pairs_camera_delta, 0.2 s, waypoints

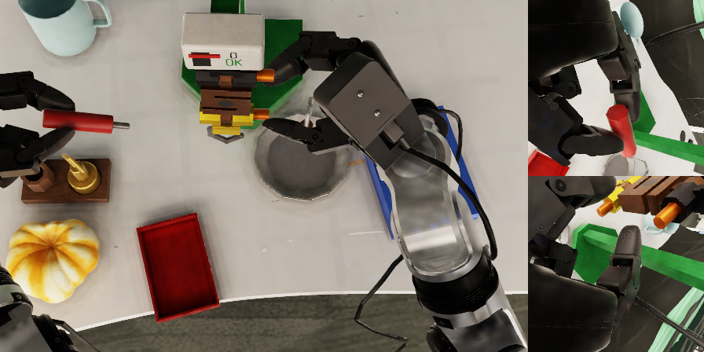R 8 -68 601, -91 15 39, -5 -97 25, 32, tips 3 62 131, 1 104 127, -44 44 62. L -192 -53 641, 95 -3 31, 16 90 -40, 17, tips 17 -70 128, 17 -90 131, -33 -36 59. Camera 777, 0 -35 -94

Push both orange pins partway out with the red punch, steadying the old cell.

R: position x=+16 y=+5 z=+9 rotation rx=+1.9 ry=+7.1 rz=+1.7 grip=+6 thumb thumb_x=+0 thumb_y=+0 thumb_z=+0 index index_x=+0 index_y=+0 index_z=+0 | L: position x=-13 y=+1 z=+1 rotation rx=-2.3 ry=-11.6 rz=+1.1 grip=-17 thumb thumb_x=+0 thumb_y=+0 thumb_z=+0 index index_x=+0 index_y=-1 index_z=+0
